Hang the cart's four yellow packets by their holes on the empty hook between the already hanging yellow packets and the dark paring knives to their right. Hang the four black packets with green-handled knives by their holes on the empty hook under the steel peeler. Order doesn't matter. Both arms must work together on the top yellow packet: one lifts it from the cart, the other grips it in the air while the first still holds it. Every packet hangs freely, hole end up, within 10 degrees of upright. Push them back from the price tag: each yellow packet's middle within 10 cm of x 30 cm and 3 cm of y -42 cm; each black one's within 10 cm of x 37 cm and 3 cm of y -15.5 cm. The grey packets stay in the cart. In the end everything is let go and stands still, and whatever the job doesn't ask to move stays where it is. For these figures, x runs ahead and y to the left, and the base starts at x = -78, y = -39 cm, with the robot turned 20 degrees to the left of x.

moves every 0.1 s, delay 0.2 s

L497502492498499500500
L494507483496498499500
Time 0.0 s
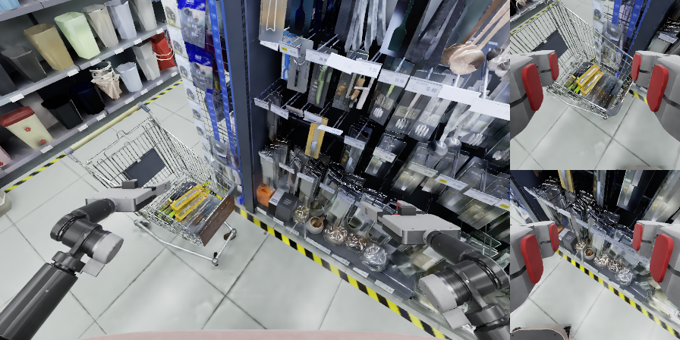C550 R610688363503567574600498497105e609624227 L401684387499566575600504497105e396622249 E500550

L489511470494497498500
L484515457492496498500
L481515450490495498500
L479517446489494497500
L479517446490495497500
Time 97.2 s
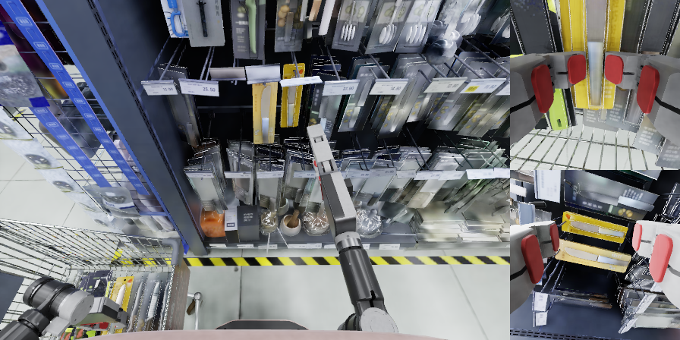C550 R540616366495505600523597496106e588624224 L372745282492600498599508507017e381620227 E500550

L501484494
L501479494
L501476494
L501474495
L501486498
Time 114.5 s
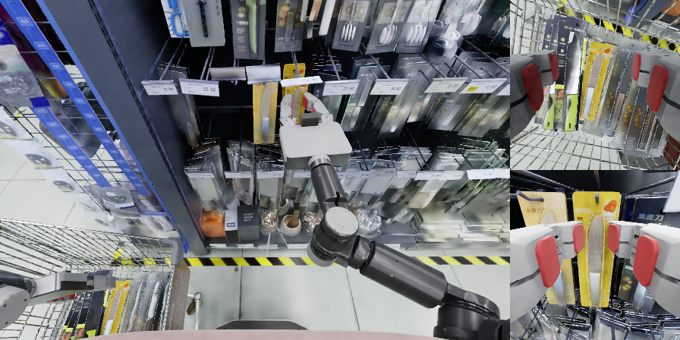C550 R528604404494508600600500506035e582611269 L364709300493597524597500525106e374615215 E500550

R500501519
R500501520502501499500
R500500520
R499500518502501500500
R500500516
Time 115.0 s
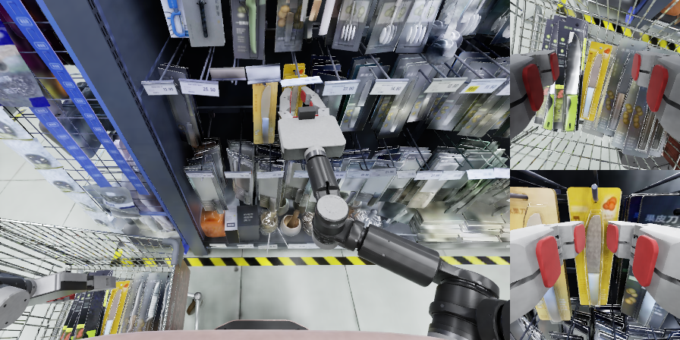C550 R529605413496505600600500504036e581606273 L364709301494597524597500524106e373615217 E500550

R500500511501500499500
R500499507
R500500504
hold
hold
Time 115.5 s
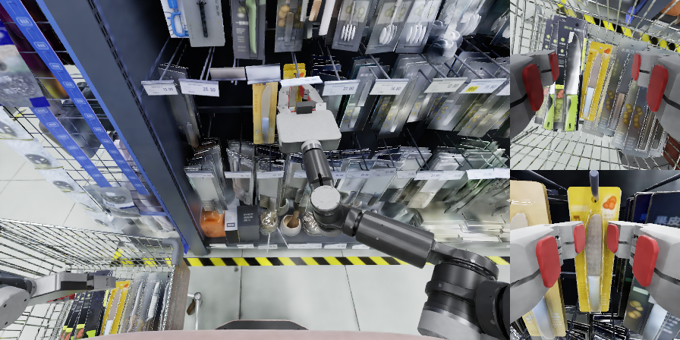C550 R529605419497503600600499503036e580601278 L364709301494597524597500524106e373616217 E500550

hold
hold
hold
hold
hold
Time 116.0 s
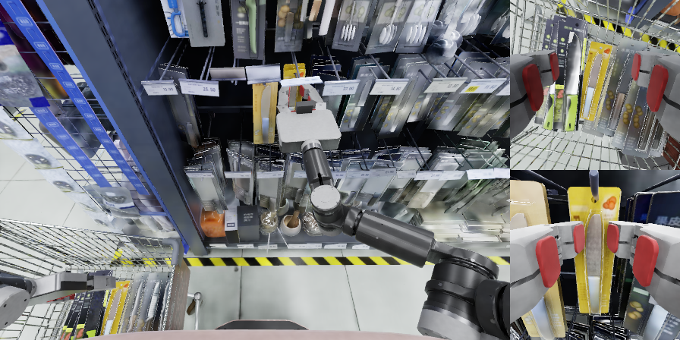C550 R529605419497502600600499503037e580601279 L364709301494597524597500524106e373616217 E500550

hold
hold
hold
hold
hold
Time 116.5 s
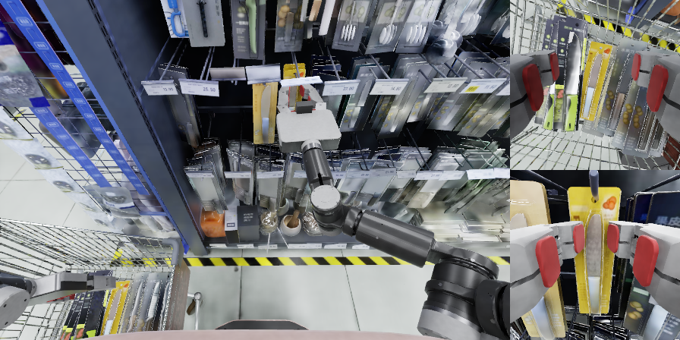C550 R529605419497502600600499503037e580601279 L364709301494597524597500524106e373616217 E500550

hold
hold
hold
hold
hold
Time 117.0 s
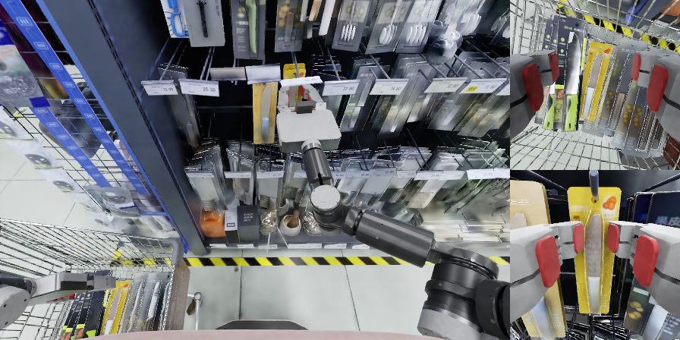C550 R529605419497502600600499503038e580601279 L364709301494597524597500524106e373616217 E500550

hold
hold
hold
hold
hold
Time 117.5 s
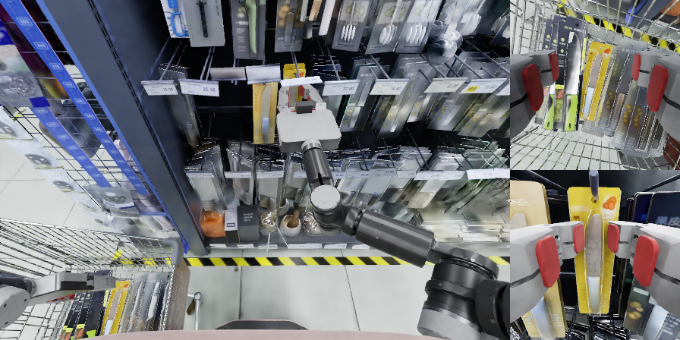C550 R529605419497502600600499503037e580601278 L364709301494597524597500524106e373616217 E500550

R500500492 L499502497499500501460
R500501484 L499505493498500502460
R501504467501499500500 L498510486495501503493
R502506453501498501500 L496515479493501504500
R502509447500497501500 L495519475493501506509
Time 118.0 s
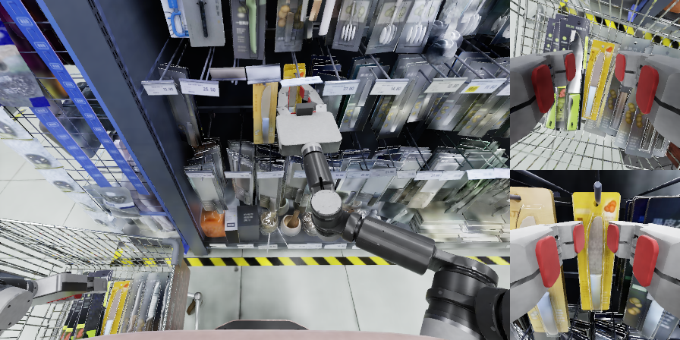C550 R527604415495502600600499505037e581605276 L363710298491597522597503524056e375616215 E500550

R502508444 L495522470492501507500e514506499
R491510449501495500500e510523455 L496523468490502507500
R480510453502491501500e511519457 L495523469490501507500
R468514464504488502540 L494524470491501507500
R456513475506486502540 L494525471492502506500
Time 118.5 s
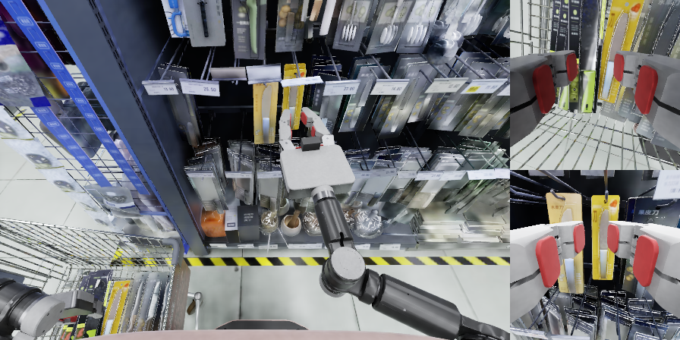C550 R525607387487499599599500513037e589619257 L360722282480598506596519521059e379618216 E500550

R453512479506485500540e510500503 L494525479494501504500
R453510479506485501530e506498505 L493525486496500503500
R456511480506486502511 L493521492498500502505
R457512481506486501500 L495517496
R469507487505490500500 L496512497
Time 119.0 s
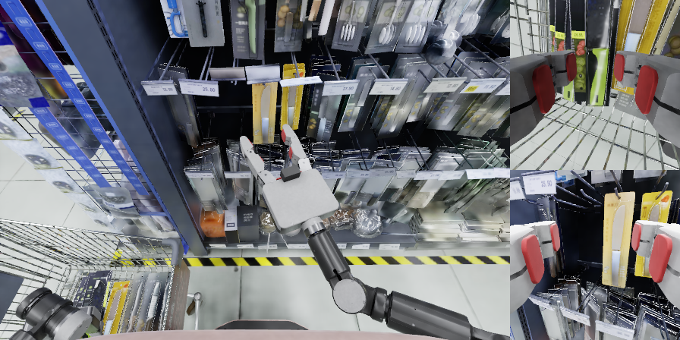C550 R500614371460487591592503540106e594621253 L356736272471596495594529515061e381620219 E500550

R482503492503495500500e493499500 L497507499
R491501496e494502493 L499503500
L500500500499500500505
hold
hold
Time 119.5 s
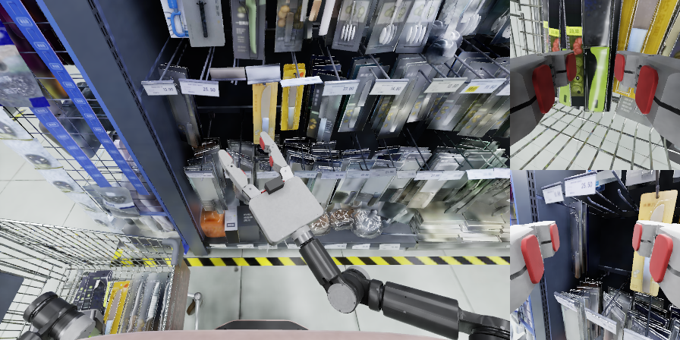C550 R489616367450482585586500551106e594619259 L355740270471596495594530516061e382620219 E500550

hold
hold
hold
hold
hold
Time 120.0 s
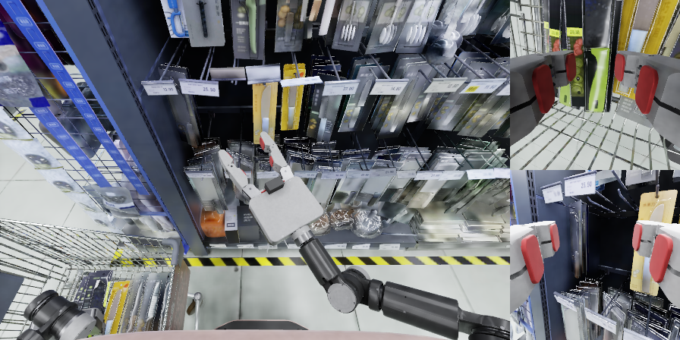C550 R489616367450482585586500551106e594619259 L355740271471596495594530516061e382620220 E500550

hold
hold
hold
hold
hold
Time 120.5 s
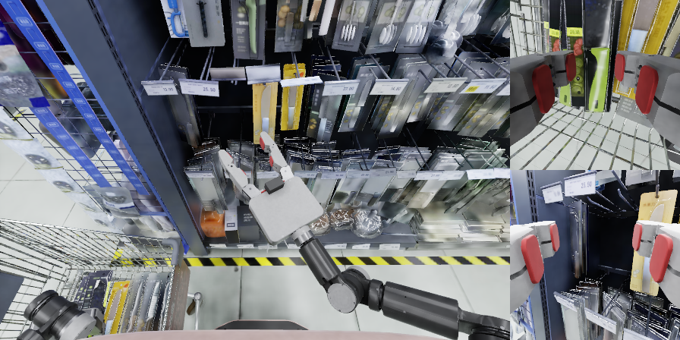C550 R489616367450482585586500551106e594619259 L355740271471596495594530516061e382620220 E500550

hold
L499500499
L498501500
L498502500
L498501499
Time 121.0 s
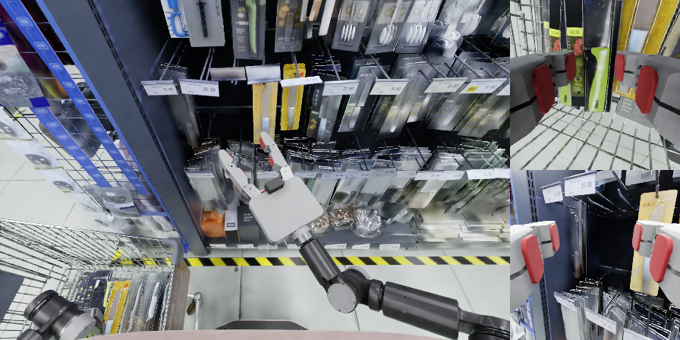C550 R489616367450482585586500551106e594619259 L355740270471596494594530516061e382620220 E500550

L498500499
L499501499
L499502500
L499503500
hold
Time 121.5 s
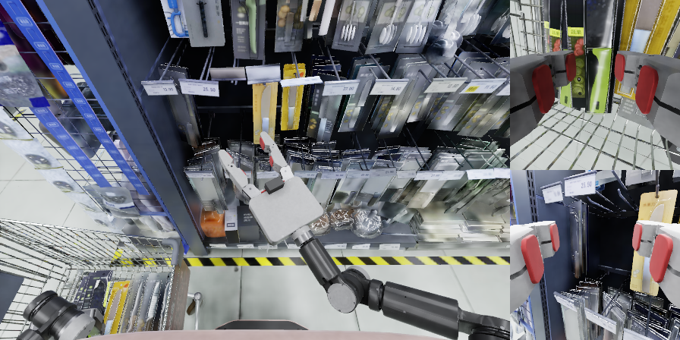C550 R489616367450482585586500551106e594619259 L354741270471596494594530516061e382620220 E500550

hold
L500501500
L500502500
L500503500
L500503500
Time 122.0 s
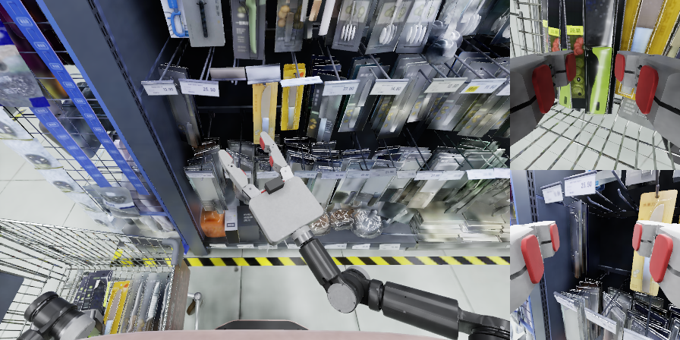C550 R489616367450482585586500551106e594619259 L354742270471596494594530516061e382620220 E500550

L500502500
L500502500500500500496
L501502500501500500493
L501502500
L501502499500500500496
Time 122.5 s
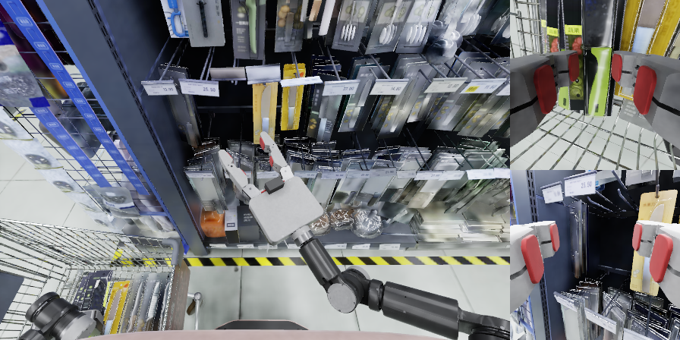C550 R489616367450482585586500551106e594619259 L354743271471596495594530516051e382620220 E500550

L501502500
L501502500500500500505
hold
L500501500500500500496
L500501500500500500488
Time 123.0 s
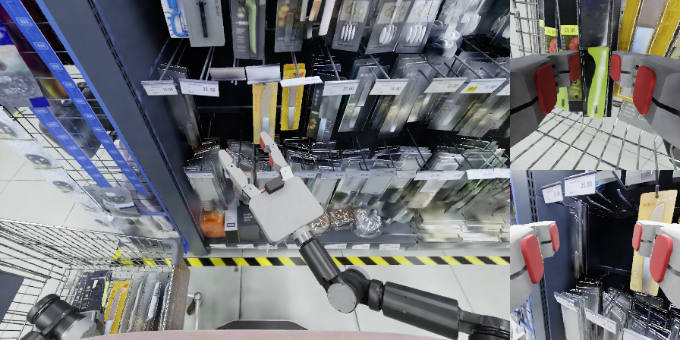C550 R490616367451482585587500550106e594619258 L354744272471595495594530515047e381620221 E500550

hold
L500501500
hold
L500501500500500500491
L500501500500500500491
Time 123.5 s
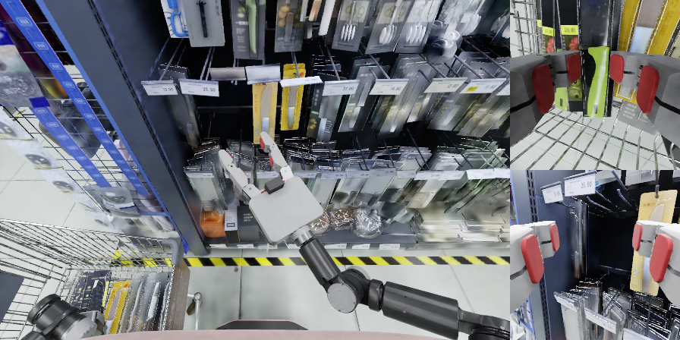C550 R490616367451482585587500550106e594619258 L354744272471595495594530515034e381620222 E500550

hold
L500500500
L500499500
L500498500
hold
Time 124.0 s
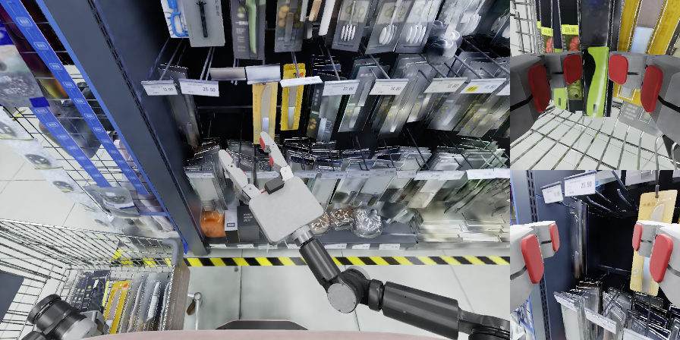C550 R490616367451482585587500550106e594619258 L354744272470595496594530515022e381620222 E500550

hold
hold
hold
L500499500500500500511
L500499500500500500511
L500499500500500500517
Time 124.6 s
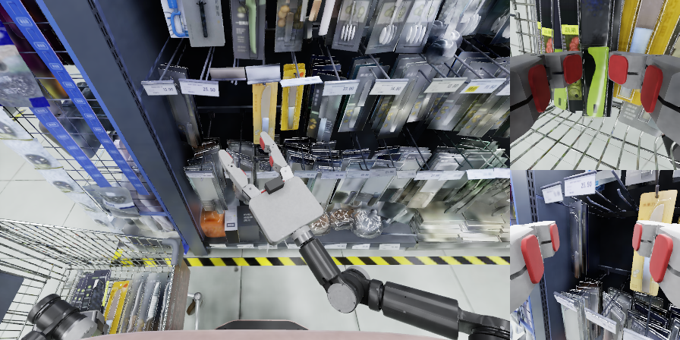C550 R490616367451482585587500550106e594619258 L354744272470595496594530515030e381620222 E500550

L500499500500500500521
hold
hold
hold
hold
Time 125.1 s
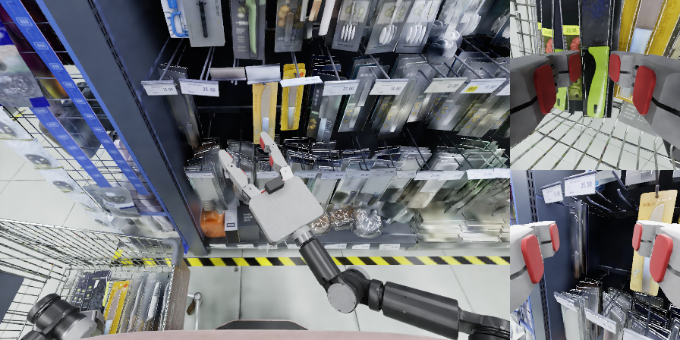C550 R490616367451482585587500550106e594619258 L354744272470595496594530515044e381620222 E500550

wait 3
L500501500500500500509
L499501500500500500510
L498501501
L500501500500500500495
L501501500500500500495
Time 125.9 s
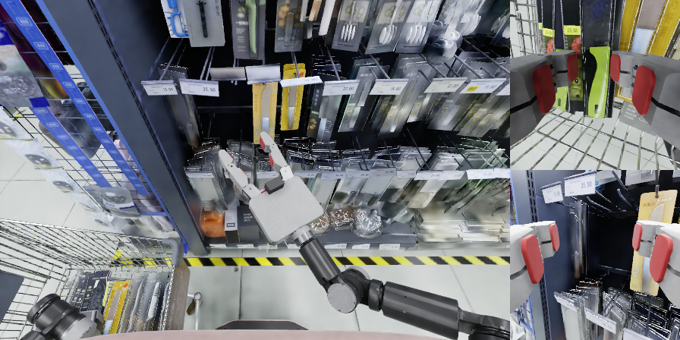C550 R490616367451482585587500550106e594619258 L353744272470595496594530515052e381620222 E500550

L501502500
L501501500500500500496
L500500501
L500501500
L500501500500500500496
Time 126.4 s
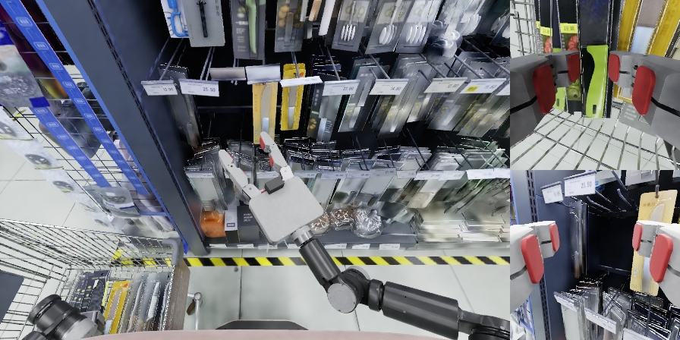C550 R490616367451482585587500550106e594619258 L353745272470595496594530515041e381620222 E500550

L500500500500500500492
L500500500500500500507
L500501500500500500491
L500501500500500500490
hold
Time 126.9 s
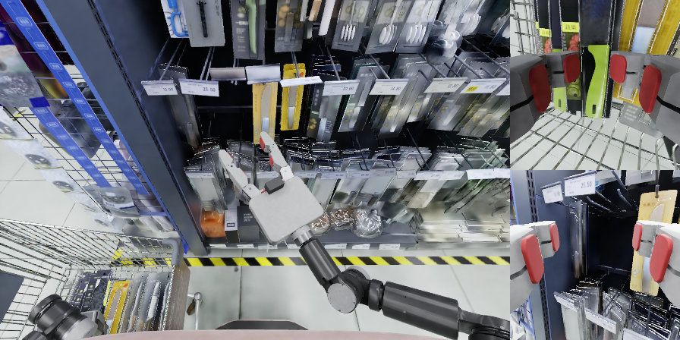C550 R490616367451482585587500550106e594619258 L353745272470595496594530515029e381620222 E500550

hold
L500499500500500500505
L500498500
hold
hold
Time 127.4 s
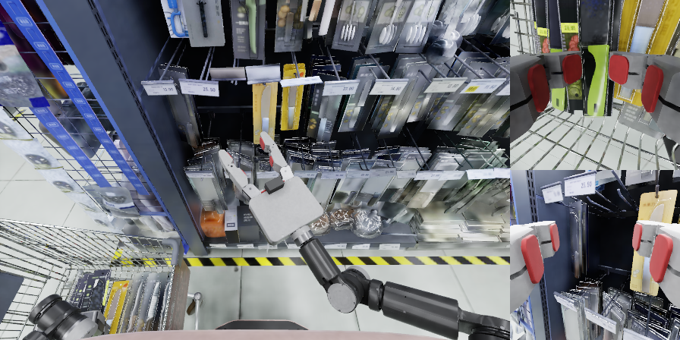C550 R490616367451482585587500550106e594619258 L354745272470595496594530515022e381620222 E500550

hold
hold
L501499500500500500511
L500499500500500500510
L500499500500500500515
L501499500500500500522
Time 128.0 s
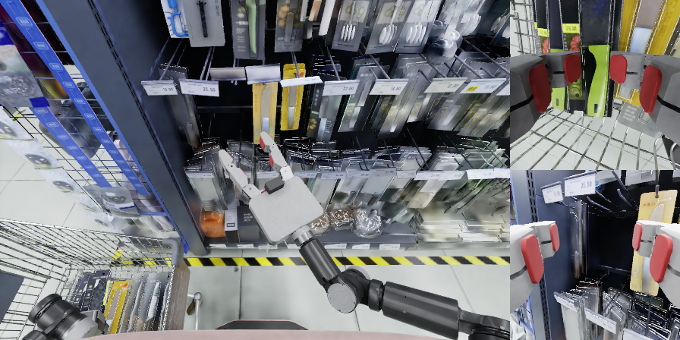C550 R490616367451482585587500550106e594619258 L354745272470595496594530515029e381620222 E500550

L500499500500500500506
hold
hold
hold
hold
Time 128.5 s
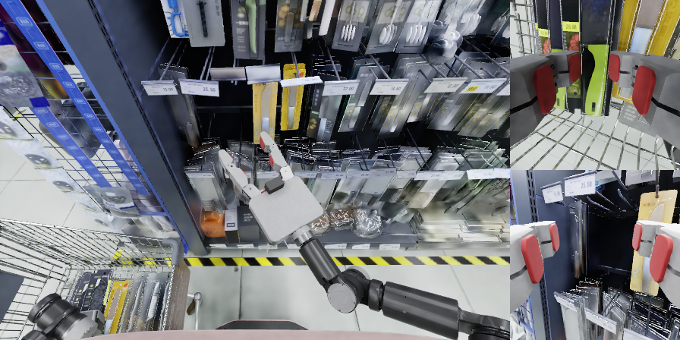C550 R489616367450482585586500551106e594619259 L354744271470595495594530516043e382620221 E500550

hold
L499500500
L499501500
L500501500
L500500500
L500500500
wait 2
L499499500
L498499500
hold
L498499500
L498499500
L497499500
